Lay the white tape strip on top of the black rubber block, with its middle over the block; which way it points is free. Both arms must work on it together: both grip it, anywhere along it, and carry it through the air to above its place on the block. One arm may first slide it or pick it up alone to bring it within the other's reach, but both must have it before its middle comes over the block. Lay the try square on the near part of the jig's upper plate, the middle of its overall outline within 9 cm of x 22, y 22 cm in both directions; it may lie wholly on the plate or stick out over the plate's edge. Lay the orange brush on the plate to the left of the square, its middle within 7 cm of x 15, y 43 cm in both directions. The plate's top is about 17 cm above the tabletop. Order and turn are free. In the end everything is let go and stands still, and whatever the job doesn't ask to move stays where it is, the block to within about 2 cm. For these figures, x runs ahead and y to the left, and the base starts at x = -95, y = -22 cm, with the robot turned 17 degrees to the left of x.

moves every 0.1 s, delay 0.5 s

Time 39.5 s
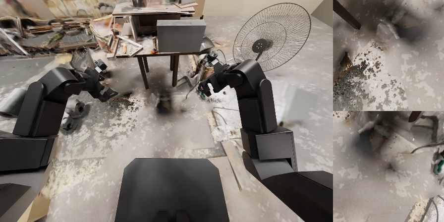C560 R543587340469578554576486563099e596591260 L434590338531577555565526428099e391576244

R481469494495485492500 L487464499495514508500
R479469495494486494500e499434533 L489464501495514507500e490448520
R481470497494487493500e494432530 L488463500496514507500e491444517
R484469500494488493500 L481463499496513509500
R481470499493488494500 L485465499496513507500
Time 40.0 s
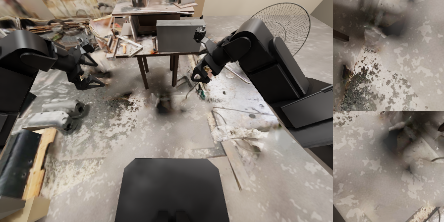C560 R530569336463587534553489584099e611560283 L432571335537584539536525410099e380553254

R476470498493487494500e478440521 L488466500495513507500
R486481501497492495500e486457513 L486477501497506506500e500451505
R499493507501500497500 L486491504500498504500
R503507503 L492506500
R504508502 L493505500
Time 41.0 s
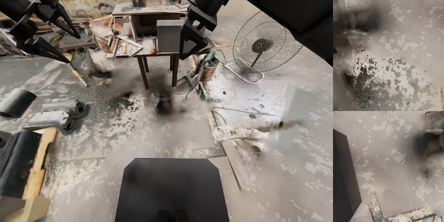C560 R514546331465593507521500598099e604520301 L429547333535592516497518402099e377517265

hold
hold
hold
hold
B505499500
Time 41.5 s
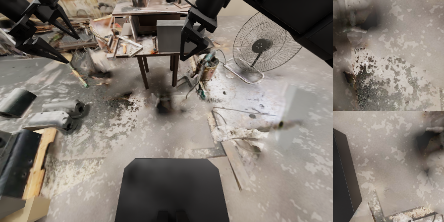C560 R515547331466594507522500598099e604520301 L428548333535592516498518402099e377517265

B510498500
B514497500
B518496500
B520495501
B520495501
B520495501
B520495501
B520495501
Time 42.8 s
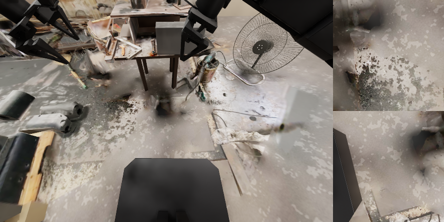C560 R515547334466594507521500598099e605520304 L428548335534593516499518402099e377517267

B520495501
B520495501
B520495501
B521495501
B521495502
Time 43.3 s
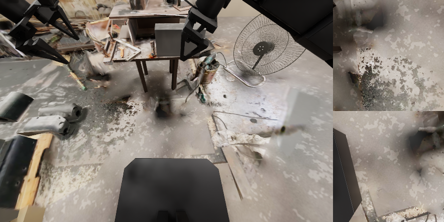C560 R512549333466594507522500598099e601521302 L424549334534593516498518402099e373518266

B521495501
B520495501
B520495501
B520496501
B520496501
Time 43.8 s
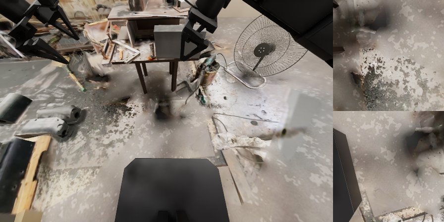C560 R514552330466594507522500598099e604524300 L427552331534593516498518402099e376521263

B520496502
B520495502
B520495501
B520495501
B520495501
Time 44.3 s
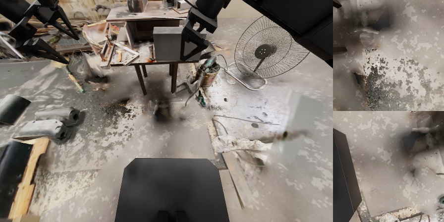C560 R514548333466594507522500598099e603521302 L427548334534593516498518402099e376517266

B520495501
B520495501
B520495501
B520495501
B520495501
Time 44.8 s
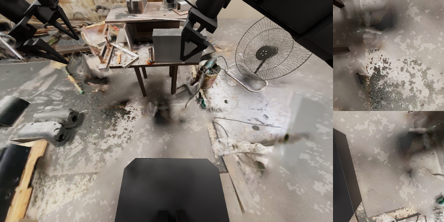C560 R515548332466594508523500597099e604521301 L428548334534593516497518402099e376517267

B520495502
B520495502
B520495501
B520495501
B521495501
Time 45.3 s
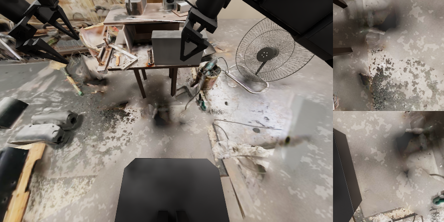C560 R513547336466594508523500597099e602520305 L426548338534593516497518402099e375517270

B521495501
B521495501
B520495501
B520495501
B520495502
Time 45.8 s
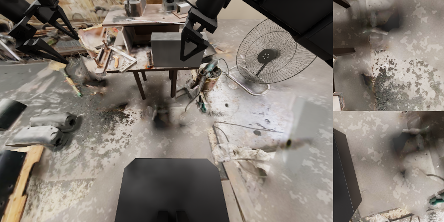C560 R515546335466594507522500597099e604519304 L428547337534593516498518402099e376516269

B520495501
B520495501
B520495501
B520495502
B520495501
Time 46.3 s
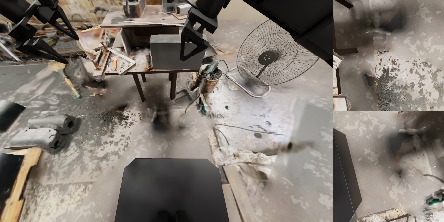C560 R516542333466594507522500598099e606515303 L429543335534593516498518402099e378512267

B520495501
B520495501
B520495502
B520495501
B520496501
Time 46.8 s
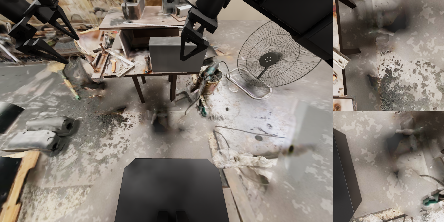C560 R515548333466594507522500597099e604520301 L428548334534593516498518402099e377517267

B521496502
B521495501
B521495501
B520495501
B520495501
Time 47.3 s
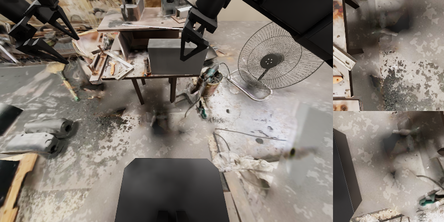C560 R513548330466594507522500597099e602521299 L426549332534593516497518402099e374518264

B520495501
B520495502
B520495501
B520495501
B520495501
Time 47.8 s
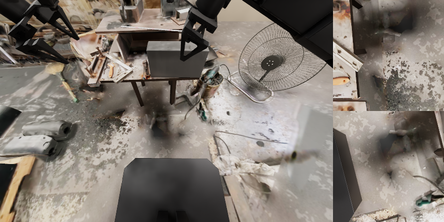C559 R512546335466594506519500598099e602519307 L425547334534593517501518402099e376516265

B520495501
B520495501
B520495502
B520495502
B520495501
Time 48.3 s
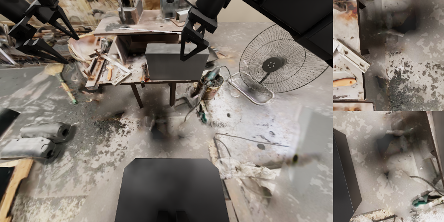C560 R513547332466594508523500597099e601519301 L425547334534593516497518402099e374516267

B520495501
B520495501
B520495501
B520495502
B520495501
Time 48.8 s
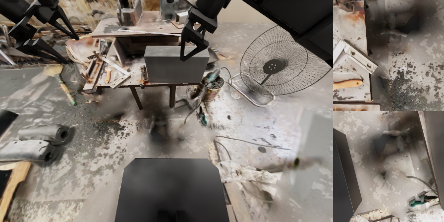C560 R517548336466594508523500597099e605520304 L429548338534593515497518402099e378517271

B520495501
B521495501
B521495501
B521495502
B520495501
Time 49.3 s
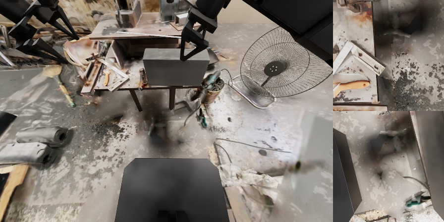C560 R513548335466594508523500597099e602520303 L426548337534593515497518402099e374517270

B520495501
B520496501
B520496501
B520495502
B520495502
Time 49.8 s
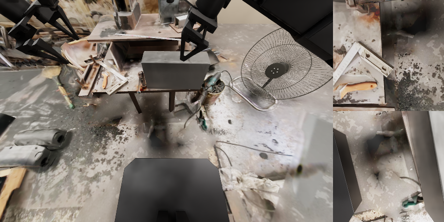C560 R512546335466594507521500598099e602519305 L425546335534593516499518402099e375515267

B520495501
B520495501
B520495501
B520495501
B520495501
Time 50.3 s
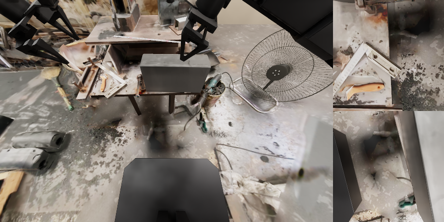C560 R516549334466594507522500598099e605521303 L429549336534593516498518402099e378518268

B520495501
B520495502
B520495501
B520495501
B520495501
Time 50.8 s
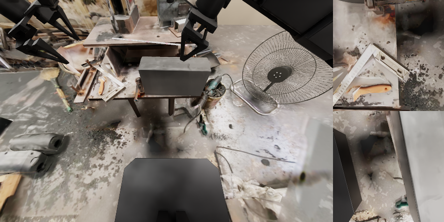C560 R511546330466594507522500598099e601518300 L424546331534593516498518402099e373515263

B520495501
B521495501
B521495502
B521495502
B520495501
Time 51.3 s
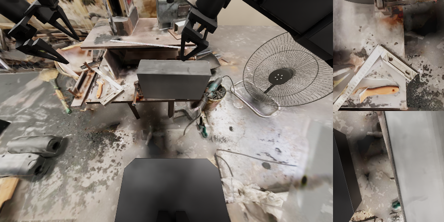C560 R513547334466594507522500598099e602520303 L426548336534593516498518402099e375517268

B520495501
B520495501
B520495501
B520495501
B520495501
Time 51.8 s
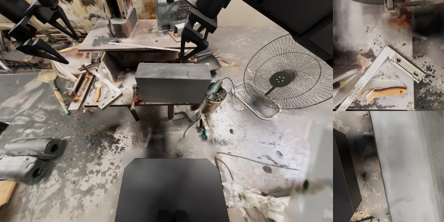C559 R515543333466594507521500598099e605516303 L428544334534593516499518402099e378513266

B520495501
B520495501
B520495502
B520495502
B520495501
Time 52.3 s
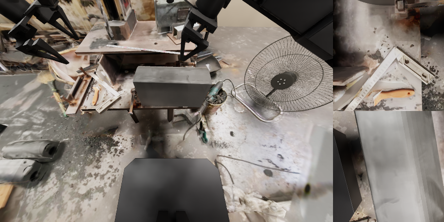C560 R512547334466594507522500597099e601519303 L425547335534593516498518402099e374516268

B520496501
B520495501
B520495501
B520495501
B520495501
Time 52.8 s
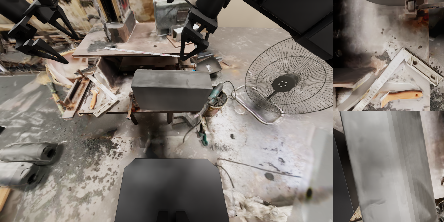C560 R510544331466594507521500598099e599516301 L422544331534593516499518402099e372513263

B520495502
B520495501
B520495501
B516496501
B511497501
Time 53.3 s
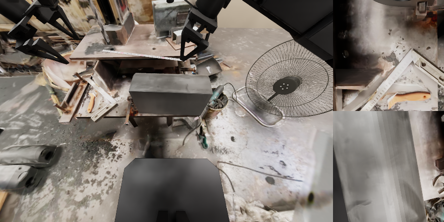C560 R514548333466594507522500598099e603521303 L426549334534593516498518402099e376518266

B506498501
hold
hold
hold
hold
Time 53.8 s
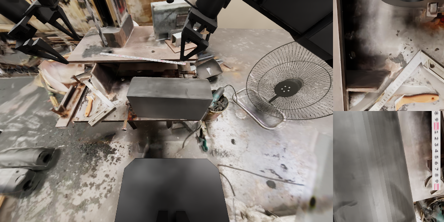C560 R514547334466594507522500597099e603519303 L427547336534593516498518402099e376516268

R500502503500500500460 L500503504500500500463
R500505506500500500460 L500505507500501500463
R501512515500500500460e498488501 L497513516499500500476
R501519522500500499468e496485502 L499519525e511500519
R507521528499501497484 L500523531e514501524
R504513529500501500495 L495521529
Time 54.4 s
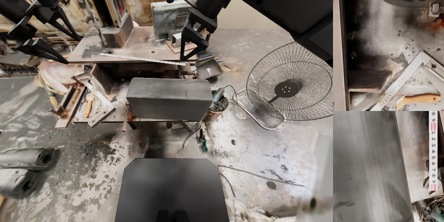C560 R514547333466594507522500598085e603519302 L427547335534593516497518402086e376517269

R502513526e491488504 L496513527
R500508516e493481503 L499508517
R502508512500500497500 L499509513e506498509
R498500513 L498510512e506497508
R498503513 L498508513
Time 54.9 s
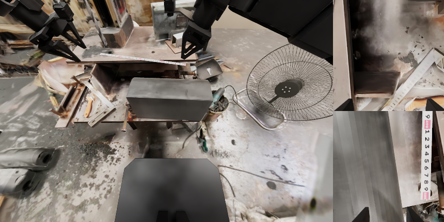C560 R515555341466594506520501598032e602517303 L426556343534593514495517402061e379518274

R498504511e492487503 L502503513
R499504509e493485502 L501503511
R502502509 L500502510
R497498508 L500505509
R496499508 L501507508
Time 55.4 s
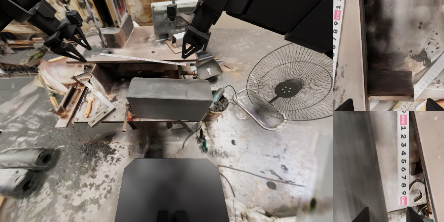C560 R516560348466594506521501598032e600514304 L425562351533593514497516401061e384519280

R497500507 L501507507
R497499505e495492502 L501504505
R498498503e496491501 L501503503
R499497502 L502502502
R497493502 L502502502e501497501
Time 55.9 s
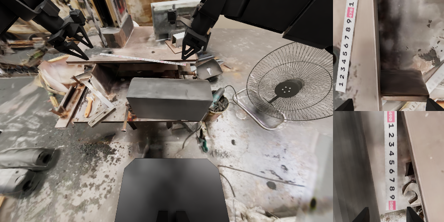C560 R517563351466594506521501598032e598511305 L425562355533593515496517402061e386520283

R497494501 L502502502e501497501
R497495501
R497496501 L501499501
R498498500 L502498501
R499500500 L502498501
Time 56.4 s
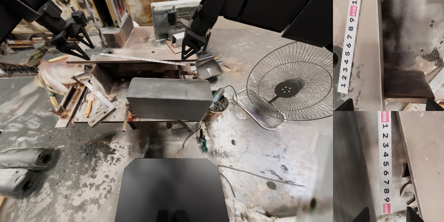C560 R517565352467594507521501598032e597510305 L425563356534593515497517402061e387521284

hold
hold
hold
hold
hold
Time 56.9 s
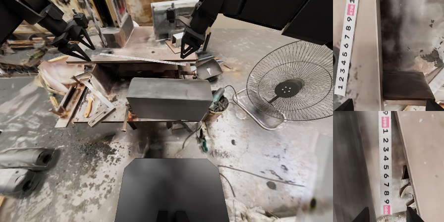C560 R516563353466594507521500598032e596510306 L425564356534593515497517401061e387521284

R500504500
R500509499
R500516499
R500519497
R501521497
R501519496
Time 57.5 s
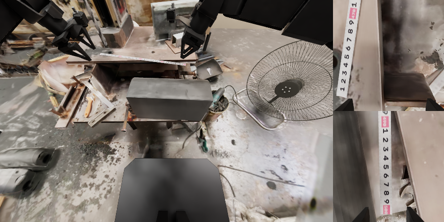C560 R516563353466594507521500598032e596510306 L425563356535593515497517401061e387521284

R500515497
R500514497
R500515497
R501516497
R501516497
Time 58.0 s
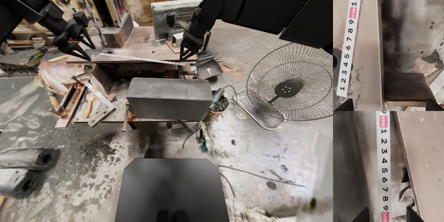C560 R516567353465593507521500598032e596511306 L425563356534593515497517401061e387521284

R501513498
R501510498
R501507499
R501507499
R501507499
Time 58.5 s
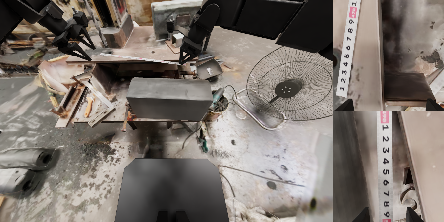C560 R516571353465593508521500598032e596513306 L425563356534593515497517401061e387521284

R501506498
R500503499
hold
hold
hold
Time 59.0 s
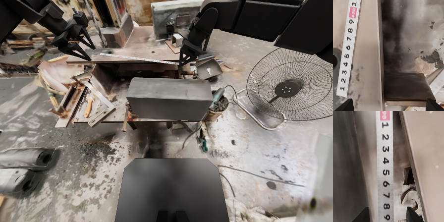C560 R516572352466594507521500598032e596514306 L425563356534593515497517401061e387521284

R500500500500500500468
R500500500500500500468
R500500500500500500482
R500500500500500500486
R500500500500500500486
R500500500500500500486
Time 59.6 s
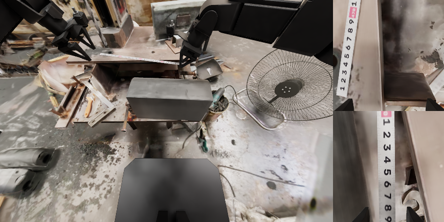C560 R516573352466594507521500598025e596515306 L425563356534593515497517401061e387521284

R500498500
R500496500
R499491500
R499487500
R494487500501498500490
R487486501501497500490
R477488501501494501490
R471490502500493501490
R473493505500494501490
R476493506500495501490
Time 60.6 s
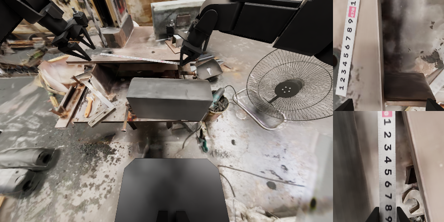C560 R516573352467594507521501598014e594515307 L425563356534593515497517401061e387521284

R484492506501497501490
R487492506501498501490 L500505500500501500500e499498499
R490492505501497501490 L501509500e499501499
R489492505 L501508499
R494492504 L503505499
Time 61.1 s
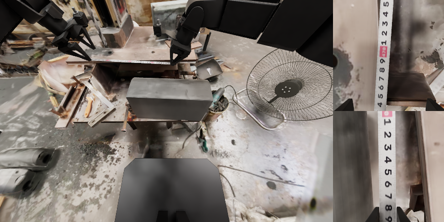C560 R505572351466594502509501600014e586514310 L425563356534593515497517401061e387521284

R498492504 L503506499
R501492504 L504509498
R501492504 L504512498
R501492504 L505511499
R501492504 L507509499
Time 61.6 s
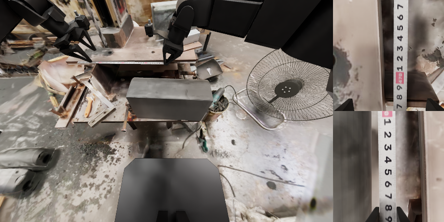C560 R498572352466594500504501600014e580514312 L424565357533593515497517402061e387521284

R501494503 L507507500e500500500
R501497501 L505505499e500498500
L503502497
L505496499
L504497499
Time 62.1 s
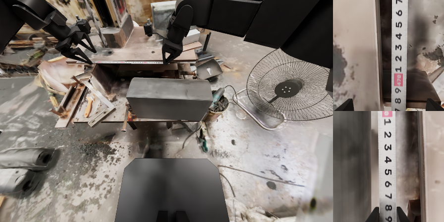C560 R498570352466594501504500600014e579514312 L424568357533593515497517402061e387523284

L505498499
L504498499
L503499499
hold
hold
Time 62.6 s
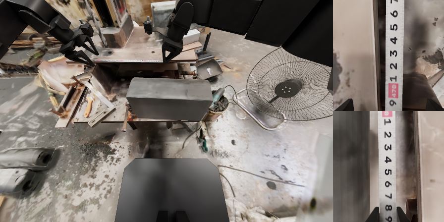C560 R498570352466594501504500600014e579513312 L424570357534593514497516401061e388523285

hold
hold
L499502500500500500460
L498503500500500500460
L498504500500500500460
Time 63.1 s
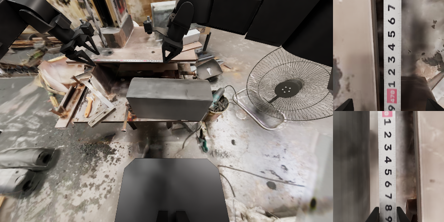C560 R498570352466594501504500600014e579513312 L426570356534593514496517401061e388523285

L497503500500500500472
L496505500500499501485
L496506500499499501486
L497506499499499501486
L497505500
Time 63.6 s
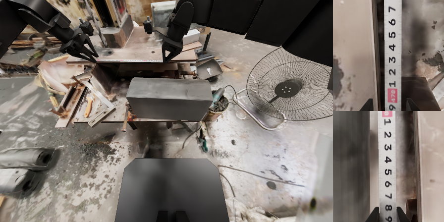C560 R498570353465594502505500600014e579513312 L426569357535593515496518402015e387524284

L498505499
L498504499
L498503499
L498502500
L499501500
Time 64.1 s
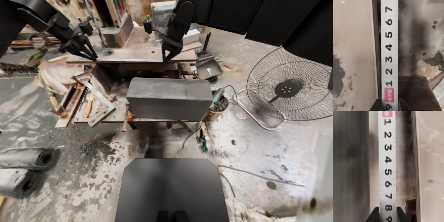C560 R498570353465594502504500600014e579513312 L426569356535592515495518402015e387524284

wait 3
R500500498 L500500498
R501499495 L501499495
R502497489 L504496488
R503494481 L504492482
R509492475 L510488476
R515490472 L516486474
R524490473 L525485475502503499490e489480484
R529492476 L530487477502503499490e493482489
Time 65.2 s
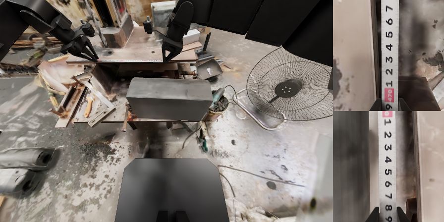C560 R499570352466594502505500600014e580513312 L426570356534593515496517402015e387524284

R526494481 L526488482502503500490
R526495481 L527489481501503499490
R528495480 L529489480
R532495478 L533489479
R532494478 L533488479
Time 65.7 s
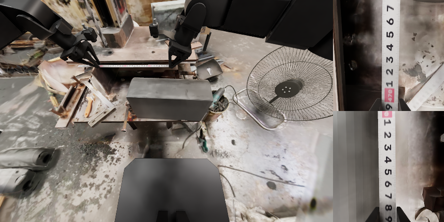C560 R506568341466594501505500600014e591512308 L433569345534593514497516401015e382519277

R532495478 L534488478501502499490
R533495478 L535488478501503499490
R522496485 L523490486501503498490
R523498487500501499490 L524493488501503498490
R529500486 L530494488
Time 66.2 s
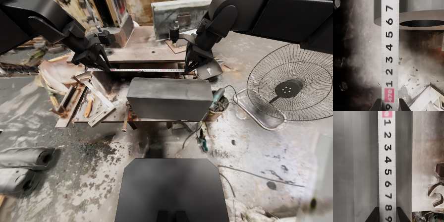C560 R521566332465594501505501600015e607511299 L449567336534593514496516401015e381516277

R538501482 L538495484
R525501488 L525496488
R523503488 L523498488e507505509
R529504487 L529499486
R534504485 L533501485
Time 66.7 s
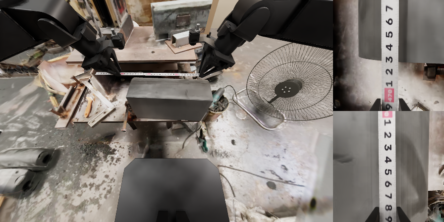C560 R533565325465594501505500600015e618510290 L461566329534593515496517402015e383516279

R532505486 L532501486
R528506488 L529501487
R523506489 L524501489
R519508490 L519502491
R516510491 L516504492e509497509
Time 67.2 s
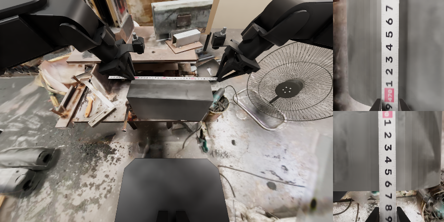C560 R546565320465594501505501600015e628510280 L473566324534593515495517402015e387518284

R515511491 L514505492e508495508
R511508494 L509503494
R506507497 L505501498
R504509498 L502503499
R504512497 L502505498
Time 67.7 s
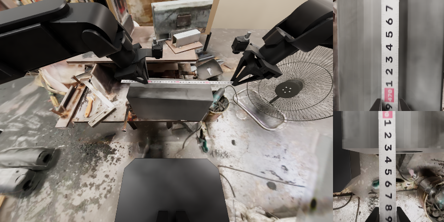C560 R557566315465594502505500600015e635510270 L485568320535593514496517402015e393520290

R504512497 L503505499
R504512497 L503506498
R504511497 L503505498
R503508497 L503502498
R503506498 L503500499
